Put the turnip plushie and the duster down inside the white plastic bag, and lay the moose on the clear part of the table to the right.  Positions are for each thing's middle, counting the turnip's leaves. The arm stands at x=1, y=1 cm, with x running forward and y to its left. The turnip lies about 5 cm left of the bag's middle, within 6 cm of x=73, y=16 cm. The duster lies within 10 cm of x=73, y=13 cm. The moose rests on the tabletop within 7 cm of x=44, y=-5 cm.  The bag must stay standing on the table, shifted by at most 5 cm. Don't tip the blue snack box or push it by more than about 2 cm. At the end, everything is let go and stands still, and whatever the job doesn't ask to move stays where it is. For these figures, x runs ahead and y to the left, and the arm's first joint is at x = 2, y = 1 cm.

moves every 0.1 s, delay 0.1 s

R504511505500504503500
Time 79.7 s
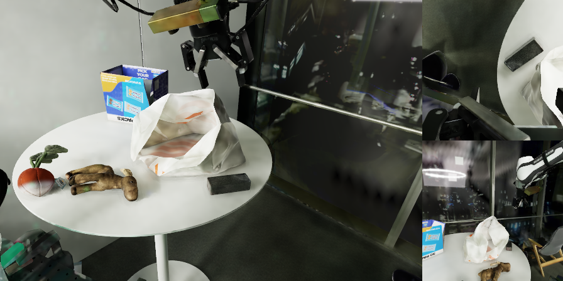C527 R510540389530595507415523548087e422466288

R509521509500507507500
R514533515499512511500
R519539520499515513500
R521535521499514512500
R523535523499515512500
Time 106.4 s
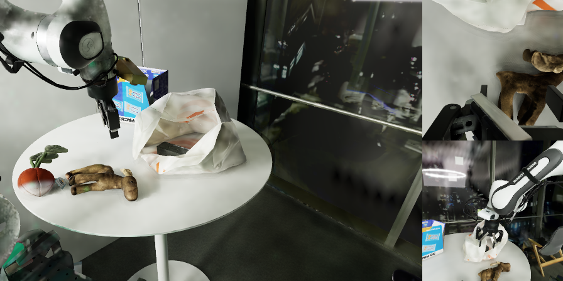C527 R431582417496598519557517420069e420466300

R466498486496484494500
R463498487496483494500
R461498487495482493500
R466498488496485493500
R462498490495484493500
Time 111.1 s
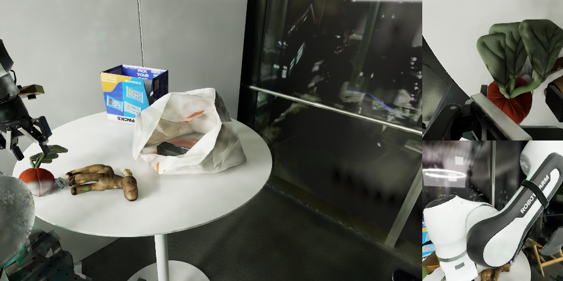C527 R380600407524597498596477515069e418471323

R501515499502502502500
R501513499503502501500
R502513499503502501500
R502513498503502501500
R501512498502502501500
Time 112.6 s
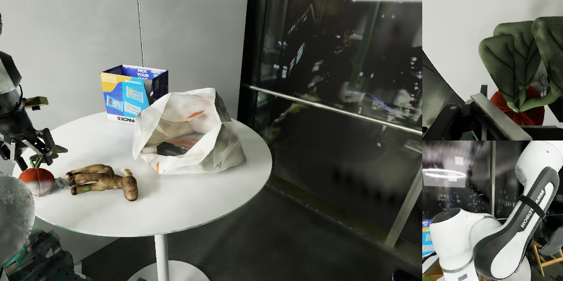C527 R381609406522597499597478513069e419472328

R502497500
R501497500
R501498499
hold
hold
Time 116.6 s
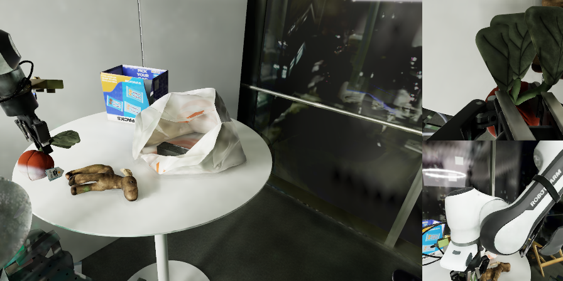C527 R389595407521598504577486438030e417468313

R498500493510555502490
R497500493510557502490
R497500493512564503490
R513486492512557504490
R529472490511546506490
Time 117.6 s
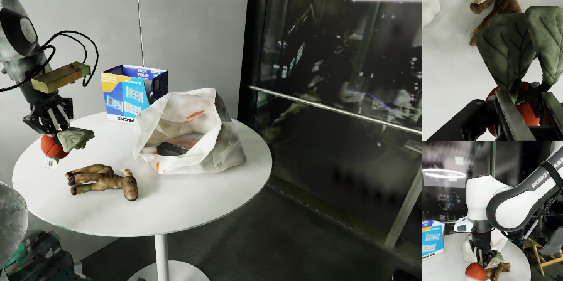C527 R403584407516598506472511405030e416466299

R538479489508520506490
R538482492508520507490
R535484494508519507490
R537485496508519507490
R537486497508519507490
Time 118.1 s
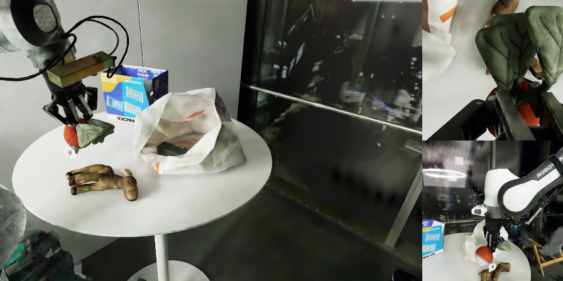C527 R422575405513598513448518417030e415467286

R534487498508518507490
R535488500508519508490
R537489501508520508490
R534491501508518508490
R536493503508518509490
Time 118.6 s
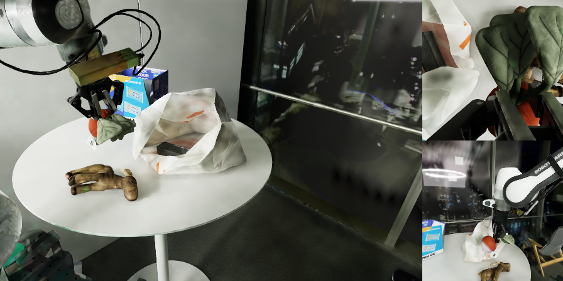C527 R437570406510598519430520432030e414468282

R537494505508519509490
R533496506507518509490
R534498508507518509490
R535499512507519510490
R531501513506517510490
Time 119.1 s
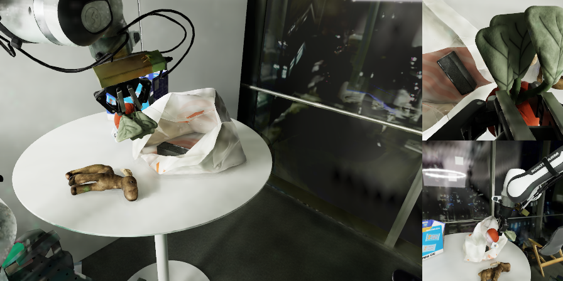C527 R453567407507596526415519450030e416468283

R533504517506518511490
R536504522507519512490
R531505522506517511490
R533507525506518511490
R535509528506519512490
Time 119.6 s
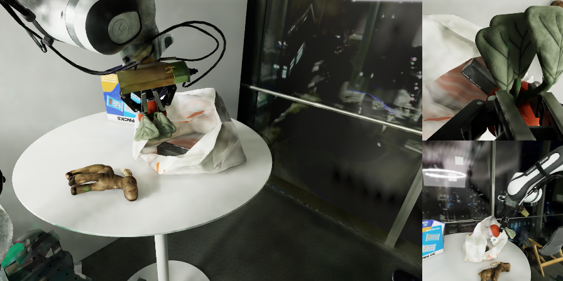C527 R466567411503594533405514471030e419466288

R528508526505516511490
R530511529505517512490
R531513533506519513490
R524511528505516511490
R524514530505517511490
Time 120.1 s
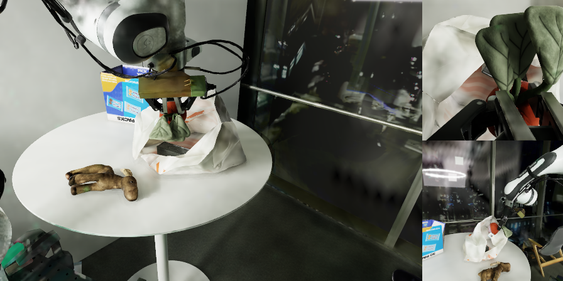C527 R478570418499592540400503492029e426466298

R522515530505517512490
R518513528505516511490
R515514528505515511490
R512513526505514510490
R509512525504513510490
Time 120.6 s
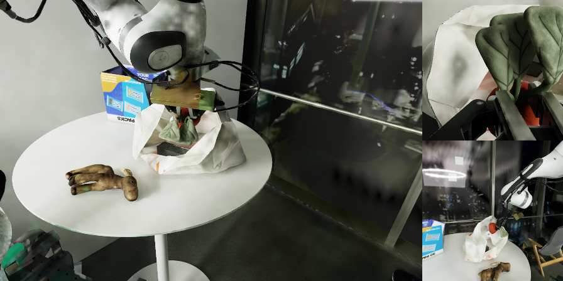C527 R486574425497589545401492510029e431467307

R507510522504512509490
R504507519503509507490
R502506518503509507490
R500506517503509507490
R499506517503510508490
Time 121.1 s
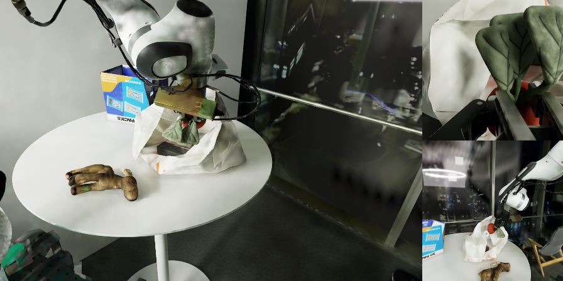C527 R488577429496587548403484520029e434468312

R499507518504511509490
R499507517503510508490
R499506515502507506490
R498505513502505504490
R497503511502503503490
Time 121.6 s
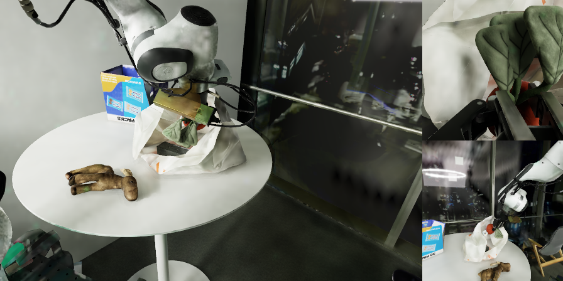C527 R489578431494585552407476529029e435468315

R497502510501503502490
R497501509
R497501509
R498502508
R499502505
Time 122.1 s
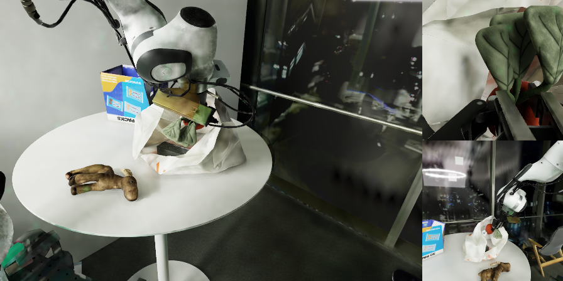C527 R488579433494585552408475531029e436469316

R501502503
hold
hold
hold
R499499499
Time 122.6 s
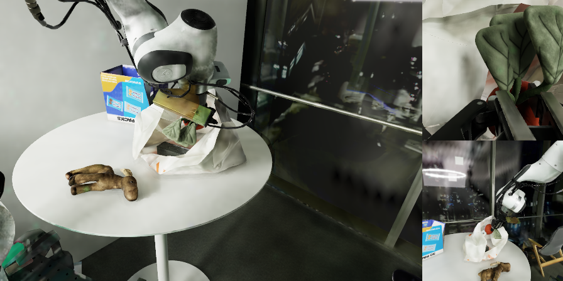C527 R489579434494585553409474532029e436469318

R499499499
R499499499
R499499499
R499499499
R499499499
R499499499
R495506508500503503490
R492512517499507505490
R488523526498512509490
R487532533497516511490
R491530529497513509490
R491533528497513511490
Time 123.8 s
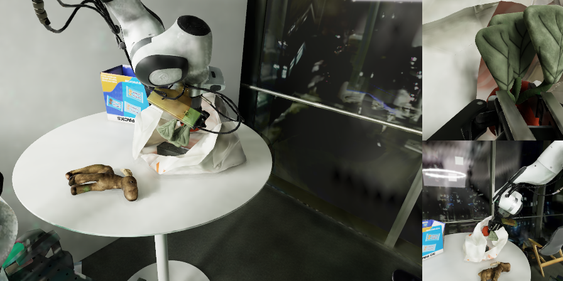C527 R485582438493585552415467541029e437470321

R491533528497515514490
R491533529497516516490
R489532530497516518490
R488530531497515518490
R487527531497513518490
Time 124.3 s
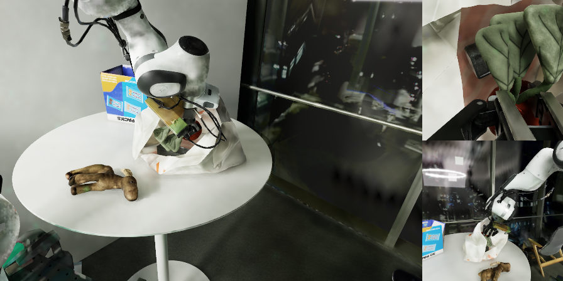C527 R480594447488585551431456558029e440475332

R488523531498512517490
R488520530498511516490
R489517529498509515490
R490514527498508514490
R493510521499505511490
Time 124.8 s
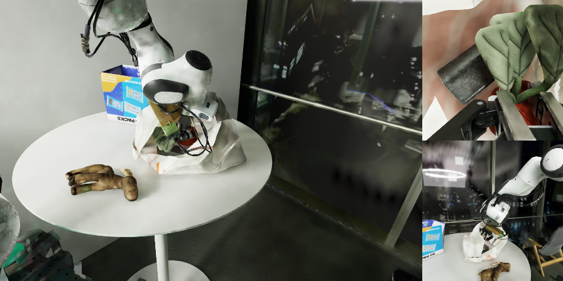C527 R476602457479584550452447570029e444482342

R494508518499504509490
R494507516499504508490
R494506515499504508490
R494505512499502507490
R494505512499502506490
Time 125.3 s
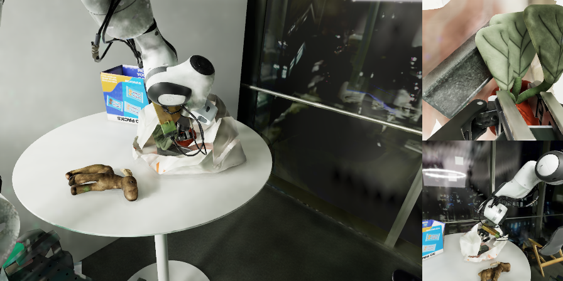C527 R474605462476583550461444573029e445485346

R494505512499502506490
R494505512499502506490
R494505511499502506490
R495504508499501505517
R496504506500500504517
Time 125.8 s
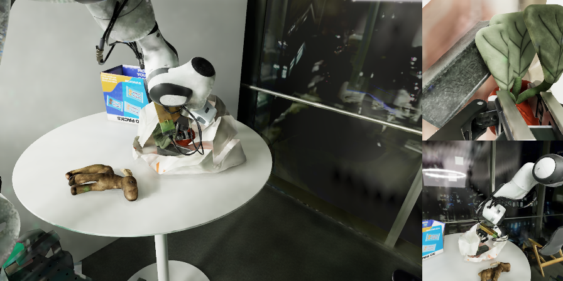C527 R473606465474582550466443575029e446487348

R497503504500500504517
R497502503500500503510
R497502503500499503500
R497502502
R498502502
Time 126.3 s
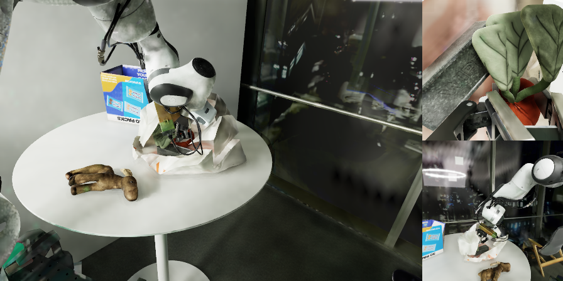C527 R472606466472582550467443575045e446488349

R500502501
hold
hold
hold
hold
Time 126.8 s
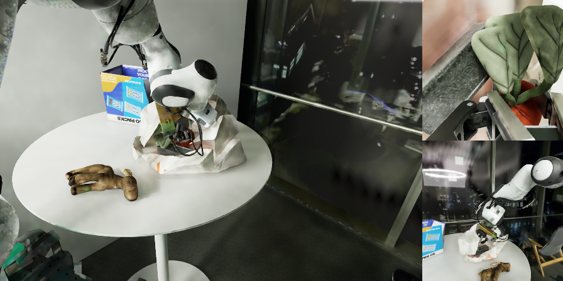C527 R472607466471581550468442575045e447489350

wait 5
R505496497501500495500
R509492496502500491500
R516486491503499484500
R520480486504497479500
R520475476504494475500
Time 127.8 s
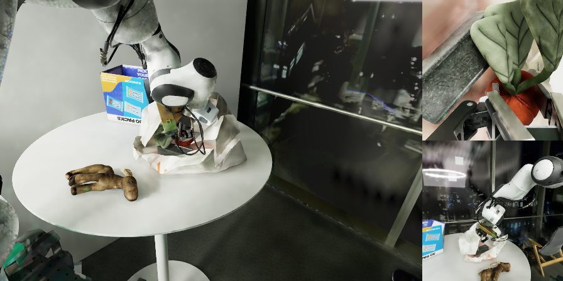C527 R476605467477582553465442574045e447488349

R519472468503492473500
R517471459501489473500
R515471454500486473500
R513472448498483475500
R511473445497481476500
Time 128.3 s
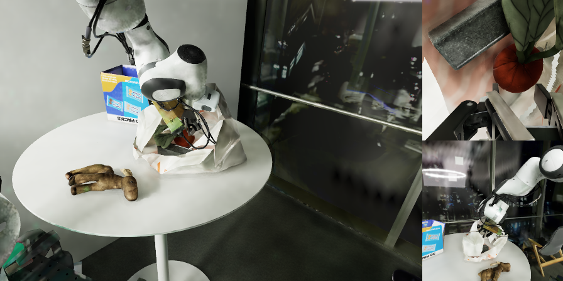C527 R484597461495583556442452566045e443482342

R509475442495479479500
R507476441495477481500
R504478440494476484500
R501480440493474487500
R492483440492481493508
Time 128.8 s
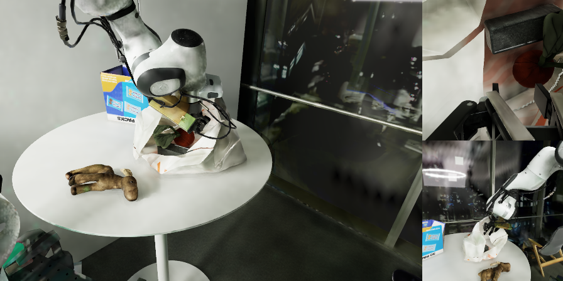C527 R488590447501585553420469552045e440474331

R484485440492488497508
R480488447493494499506
R470492452492501502500
R462496457491506504500
R457498459490510505500
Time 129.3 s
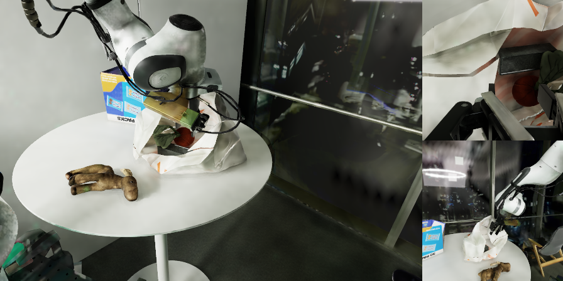C527 R485585431497589545412476542053e436469318

R452500463490511505500
R451501465490512504500
R451501466490513504500
R466500472493510502500
R467501472493510502500
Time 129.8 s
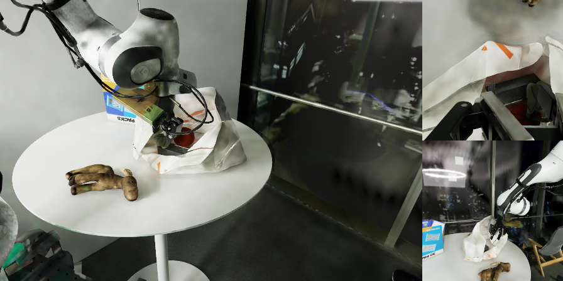C527 R467586421494594533422475557053e430467308

R467503472492511502500
R461504470491512502500
R471503475493509500500
R470503475493509499500
R469504474493510499500
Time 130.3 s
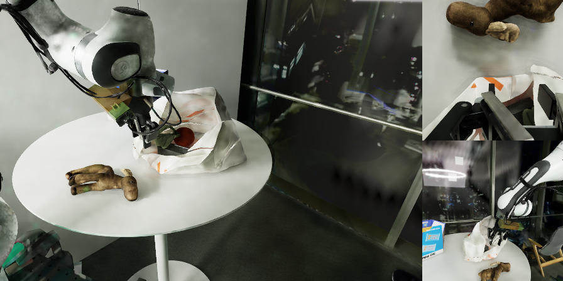C527 R453588415493597525431478569053e426466304

R463505472492512500500
R473503476494509499500
R472504475494510498500
R471506474493511498500
R465508473492512498500
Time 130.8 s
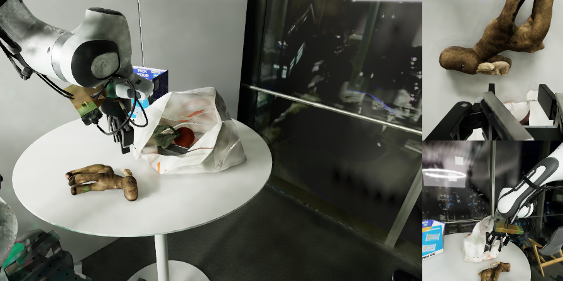C527 R440590409494598517441482579053e422466300

R474506478494509498500
R474508478494510497500
R475510478494511497500
R473512477494511497500
R476511479494510497500
